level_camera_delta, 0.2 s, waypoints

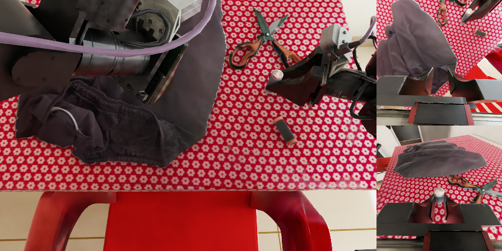R 186 512 326, -95 11 30, 31 3 95, 21. L -40 398 262, 51 72 47, 68 0 -73, 40. Camera 552, 2 92 40, 100 -2 0

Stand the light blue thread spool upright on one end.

R503508502503502501479 L500500500500500500499
